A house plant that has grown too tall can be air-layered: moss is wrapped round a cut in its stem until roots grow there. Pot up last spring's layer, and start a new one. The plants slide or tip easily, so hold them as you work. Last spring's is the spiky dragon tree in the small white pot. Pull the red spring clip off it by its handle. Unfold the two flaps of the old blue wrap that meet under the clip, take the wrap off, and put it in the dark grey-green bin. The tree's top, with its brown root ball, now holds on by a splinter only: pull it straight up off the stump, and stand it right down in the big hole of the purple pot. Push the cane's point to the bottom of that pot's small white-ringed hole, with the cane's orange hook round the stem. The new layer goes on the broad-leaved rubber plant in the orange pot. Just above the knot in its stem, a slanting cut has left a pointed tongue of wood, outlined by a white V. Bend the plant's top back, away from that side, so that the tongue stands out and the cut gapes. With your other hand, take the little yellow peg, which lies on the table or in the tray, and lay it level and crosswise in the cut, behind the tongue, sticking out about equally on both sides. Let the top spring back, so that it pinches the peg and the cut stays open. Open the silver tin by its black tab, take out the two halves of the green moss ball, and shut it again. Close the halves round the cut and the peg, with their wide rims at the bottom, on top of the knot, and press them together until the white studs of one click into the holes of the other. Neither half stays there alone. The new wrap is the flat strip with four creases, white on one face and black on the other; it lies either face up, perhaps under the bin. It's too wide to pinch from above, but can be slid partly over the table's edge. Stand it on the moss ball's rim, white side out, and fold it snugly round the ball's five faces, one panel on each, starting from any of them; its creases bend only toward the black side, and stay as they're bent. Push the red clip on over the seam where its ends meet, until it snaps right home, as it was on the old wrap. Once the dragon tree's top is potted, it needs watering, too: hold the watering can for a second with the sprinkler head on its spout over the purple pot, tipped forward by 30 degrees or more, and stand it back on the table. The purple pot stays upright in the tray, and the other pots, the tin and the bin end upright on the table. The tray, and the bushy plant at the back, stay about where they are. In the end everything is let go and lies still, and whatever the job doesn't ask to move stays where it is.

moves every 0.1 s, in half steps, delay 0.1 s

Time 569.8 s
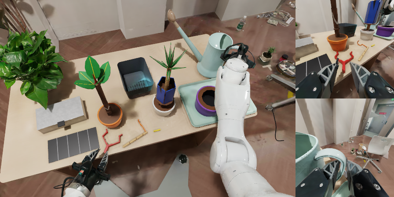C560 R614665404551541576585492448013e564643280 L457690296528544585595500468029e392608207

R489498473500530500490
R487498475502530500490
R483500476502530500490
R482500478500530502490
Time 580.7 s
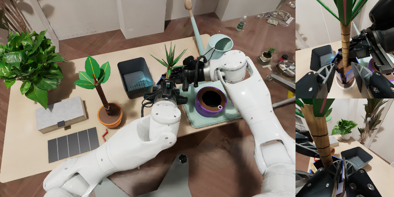C560 R518650360411542515516500599003e596632275 L521648348512554583599499486044e448641261

L499510494498502502518
L497500475506502499496
L494492460513502499490e485526464
L499492459513502499494e490526463
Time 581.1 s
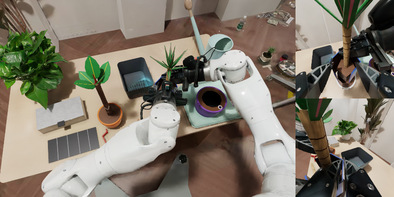C560 R518649360410542515516500599003e596631275 L520647344512550586599500486050e446642259

R502504500 L501504469521502496487
R502504500 L499514477532500495487
R502504500 L502524480518502500492
L504522482515504499490
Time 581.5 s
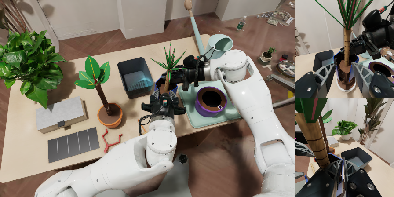C560 R518649360410542515516500599003e597631275 L520648340513535593599500486038e441645253

L501512488521502496491
L499522484520502500494e481510473
L501520484518502500490e489510477
L499522484519500498491
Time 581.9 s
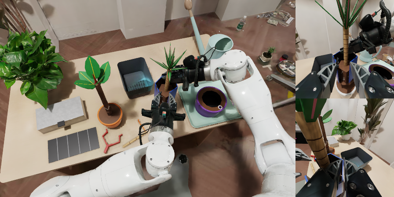C560 R518649360411542515516499599003e597631275 L519648338515519597599499485025e438646249

L499522484521500498495
L501520486512502501500
L502516492
L500506498
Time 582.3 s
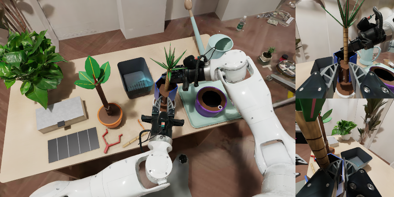C560 R518649361411542515516500599003e597631275 L519650337515509599599500485021e436647247

L502506498
L501504496
L501504496
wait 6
L500500518502500498479
L501500535502502498479
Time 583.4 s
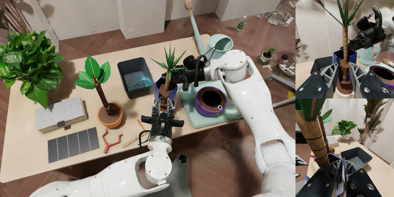C560 R518649360411542515516500599003e597631275 L520651337516509598599500484009e436647247

L499498541502500500491
L499494534
L504494521500498500516
L503494513500498498516
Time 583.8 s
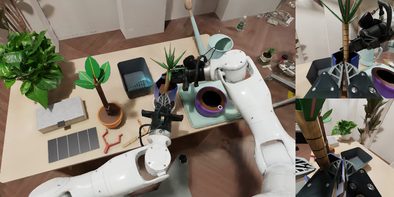C560 R518649360411542515516500599003e597631275 L520651343516509598599500484003e437646249

L504496509500500498528
L502496509500500500518
L502494509500500500526
L504494509500500498518
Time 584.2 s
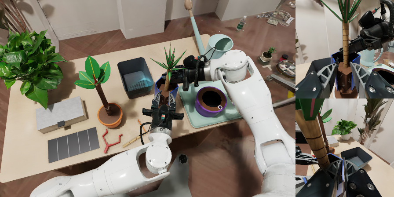C560 R518649361411542515517500599003e597631275 L521651344516509598599500484038e438646250

L504494509502498498526
L504494509502498500518
L504496519500500500493
L505496526500500500485
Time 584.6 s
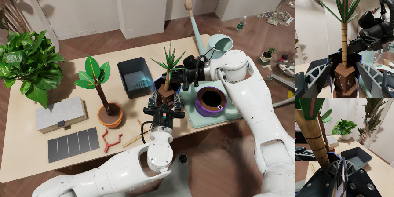C560 R518649361411542515517500599003e597631275 L522652346516509598599500484057e439646251

L502494527500498500490
L501494516
L501494515500500498482
L503496515502500498482
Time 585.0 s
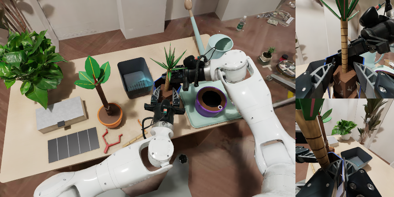C560 R518649361411542515517500599003e597631275 L522651349516509598599500484040e441645253

L500496518502500500490
L502496519
L502494519
L501494513500498498469
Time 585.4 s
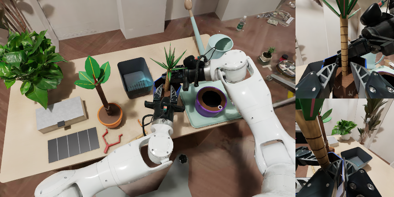C560 R518649361411542515517500599003e597631275 L522651352516509598599501484031e441645254

L499496506500498498469
L499496504500500498483
L500496502500500500485
L500496502500498500485
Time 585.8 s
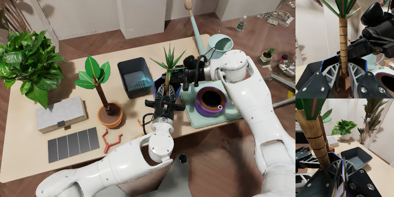C560 R518649361411542515517500599003e597631275 L523651352516508598599500484016e442645254

L500496502500498500485
L500496502
hold
hold
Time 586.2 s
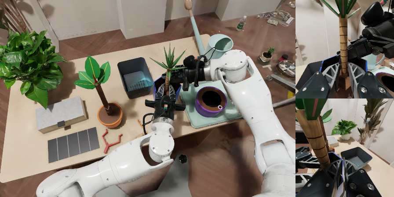C560 R518649361411542515516500599003e596631277 L523651352515509598599500484016e442645254

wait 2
R502498519
R506498538
R511496564
R512492576
R511490582
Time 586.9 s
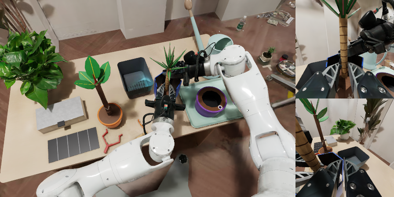C560 R520650370411542514516500599003e591628282 L522651353515509598599500485016e442645254

R506490557
R489490553502506502497
R476496562502508502497
R469496567501506504497e446458550
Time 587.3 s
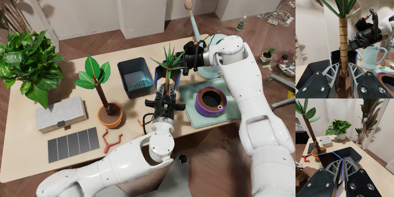C560 R519650381411542517519500598003e583624291 L522651353515509598599500485016e442645254

R452490549501510504497
R437492533501514504497
R424496518503512507497
R451502508501506504497
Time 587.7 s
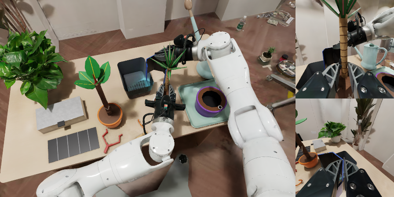C560 R508649390411538525527499596003e576622295 L522651353515509598599500485016e442645254

R451500508501506504497 L500500500500500500521
R443500518501512504497 L500500500500500500521
R423502516501512506497 L500502500500500500517
R449502509499508504497 L500512498
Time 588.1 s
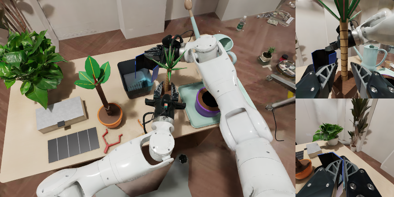C560 R496649393412535532534500594003e571625295 L522649353515507599599500485035e442645255

R472530504500506502497 L498510498
R488558508502510500497 L501508496
R487576501498512500497 L500506498
R494578499498510500497 L496504479
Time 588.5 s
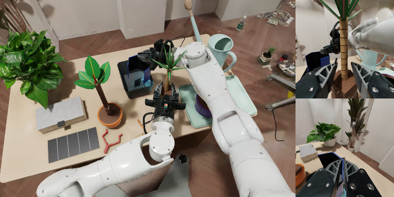C560 R492658394414534537539500592003e567628294 L523650353515508599599500485035e442645254

R500576500500508500497 L493500458
R504580501498508500497 L493498445
R500562498498506500497 L493502439500502498505
R500544498 L491508430500502500505
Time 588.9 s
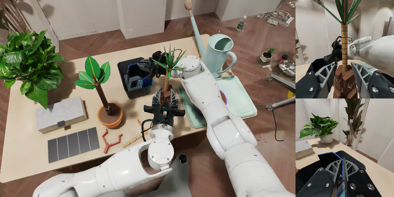C560 R492671394415533541544500590003e564631292 L521650343515508599599500485037e439646250

R502522500 L494508452
R502510502498500498519 L500532480
R499496504500500498519 L499558496
R501496504500500500515 L499582496
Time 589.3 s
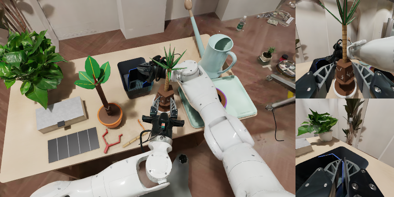C560 R491674393415534541544500590019e562631292 L520656337516508598599500484039e437648246

L498554498
L500552498
L502560498
L500580498
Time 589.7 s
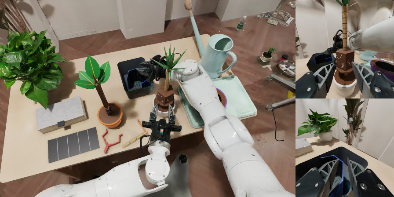C560 R492674394415534541544500590021e562631292 L520668337515508598599500485039e438649244

L500554498
R516476493 L504534511
R532450486 L507524522
R544438485 L506526530
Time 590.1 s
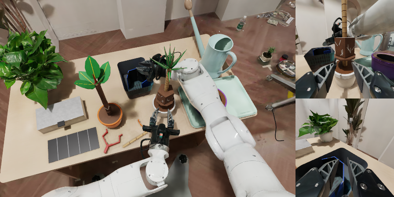C560 R493668393415534541544501590021e566632291 L520678338516509598599500484039e441650244

R531466488 L501514523
R535470489503502505500 L499502512
R546462487502502509500 L499496504
R560454486502504511500 L499496504
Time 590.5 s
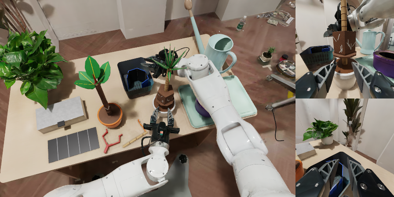C560 R500659390415530542544501590021e574634287 L520680340516509598599501484039e443650245

R539472490501502506500 L499496504
R541482482501502504500 L500496502
R551478474501500506500
R568474470501502506500
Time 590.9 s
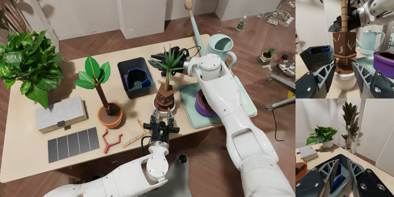C560 R509652387413525543545502589021e581636282 L520680341516508598599500484039e443650245

R545488481e524512475
R541494472502500502518e523514468
R547492461503498505518
R563492454503500505511
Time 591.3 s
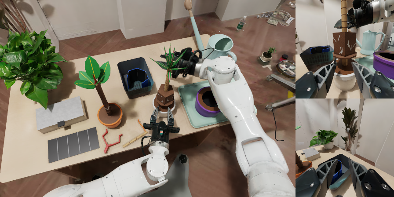C560 R518649382413521544545502589038e587638276 L520680341516508598599500484039e443650245

R543500471
R533504460502500502500
R533500444503500505500
R545504434
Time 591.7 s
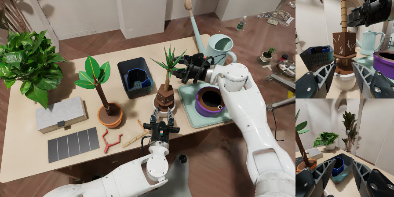C560 R526647374412517545546501589039e594639268 L520679341516508598599500484039e443650245

R528508457
R520508453502502502500
R519504439503502505500
R523514423501502504500
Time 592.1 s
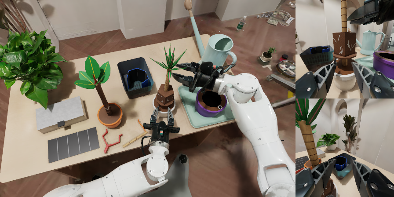C560 R531647364412514546547501588039e599641257 L520679341516508598599500484039e443650245

R515512450
R511514451500502502500
R511506447503502503500
R510510443
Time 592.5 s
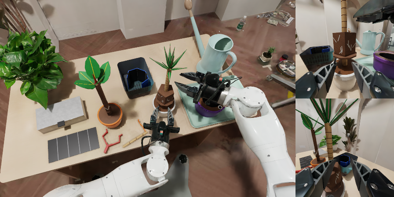C560 R534648354413512548548500588039e602641246 L520679341516508598599500484039e443650245

R506510452499502504500
R504506462
R503506476
R492504490
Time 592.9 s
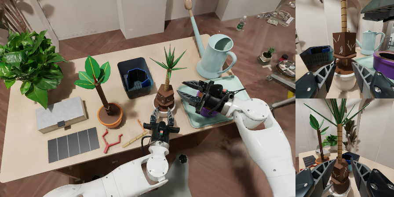C560 R535649347413510549549500587039e603642238 L520679341516508598599500484039e443650245

R485504495502500502500
R481504494
R482504496
R482502496
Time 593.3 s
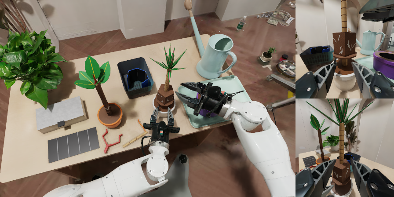C560 R533649346413509549549500587039e603642237 L520679341516508598599500484039e443650245

R482502496
R484500497
R488500497
R494500499
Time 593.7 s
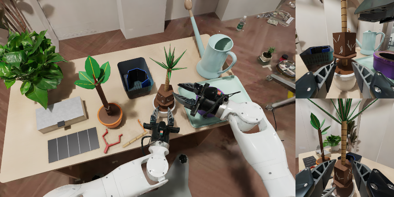C560 R530650346413509549549500587039e602643237 L520679341516508598599500484039e443650245

hold
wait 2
R484500507502500500500 L502502517498500500500
R472502516 L505504534
R479500512 L507500526
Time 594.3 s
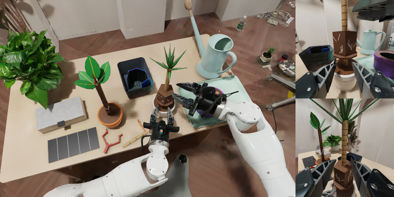C560 R527650347413509549549499587039e601644238 L521680344516509598599500484039e444650246

R481500512500502502495 L506500522
R481502512500502500495 L507504524500498500500
R477502511 L506500528
R488500508 L507500514
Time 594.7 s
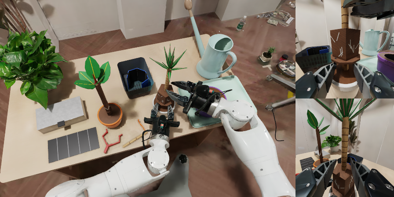C560 R523650349414509549550499587035e599645241 L521680349514509599599500485039e446650248

R490502508 L504500511500500498495
R490504508 L505502513498500498495
R488502508 L505502515
R488502508 L507500516
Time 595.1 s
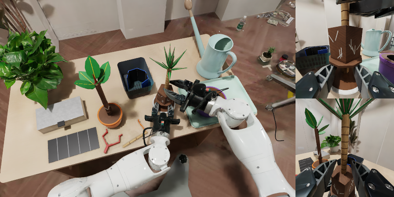C560 R521650351413508549550499587035e598646242 L522681351514510599599500486036e448649249

R488502510 L507500514
R490502508 L506500511
R497500503500500502465 L503500507500500500465
R500502502500500502465 L503500503500500500465
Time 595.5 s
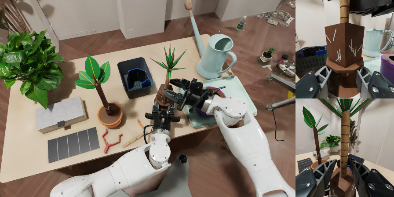C560 R519650352413508549550499587021e596646244 L522681353514510599599500486022e450649251

R500502500500500500478 L504498501500500500479
R500502500498500500483 L502500500500500500481
R500502500498500500483 L502500500500500500481
R500502498500500500483 L502498500500500500481
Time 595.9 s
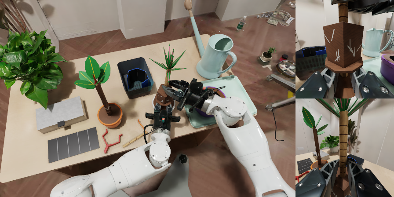C560 R519650352414508550550500587017e596647244 L522681353514510599599500486020e450649251

hold
hold
hold
hold
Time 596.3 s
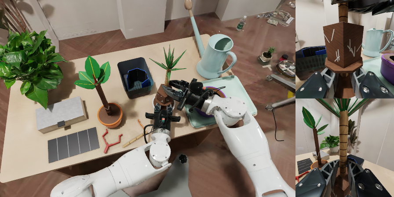C560 R519650352414508550550500587017e596646244 L522681353514510599599500486020e450649251

R500492500
R500482500
R500474500
R498468500
R498460500
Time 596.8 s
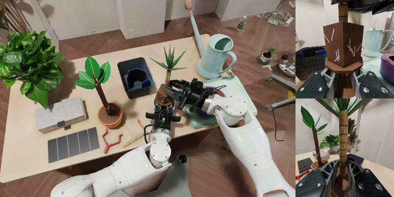C560 R520650352414511550550501586017e597646244 L523680353514509599599500486020e450649251

R496456499 L498504500
R496450499505498505490 L498506500
R498458502
R500452502
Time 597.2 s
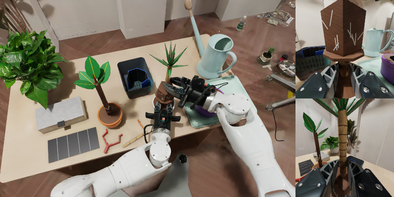C560 R520644352414509549550501587017e598645245 L522681354514510599599500486020e450649251

R500442502
R501456504
R501478504
R502490502
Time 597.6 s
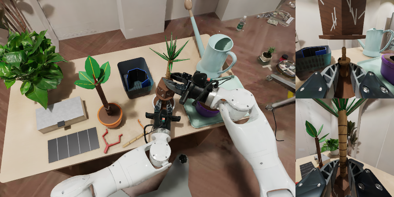C560 R519638352413509549549501587017e598645246 L522681353514510599599500486020e450649251

R502490502
R502490502
R502492502
R500494502
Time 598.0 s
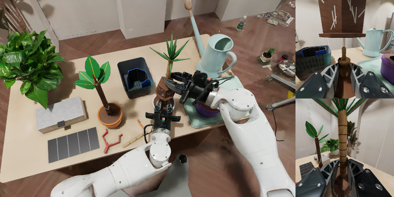C560 R519637352413508549549500587017e598645246 L522681353514510599599500486020e450649251

hold
hold
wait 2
R529506506497508495490 L500500500500500500517
R559510513492516492490 L500500500500500500517
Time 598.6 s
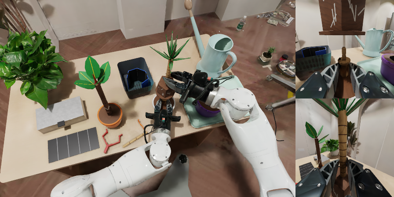C560 R521637353414509551551500586017e599644245 L522681353514510599599500486021e450649251

R576516517490522492490 L500500500500500500515
R549512509493514494490
R548516506493512494490
R559520511492516492490
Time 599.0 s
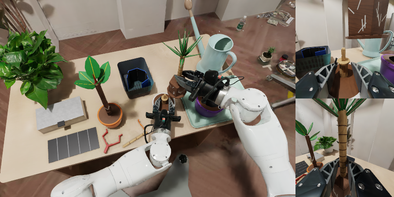C560 R533638355421516560561502580017e602643242 L523681353514509599599500486036e450649251

R575524514490520492490
R548516506493512494490
R547518508493512494490 L496498481500500500506
R559524511491516494490 L492496459500500500506
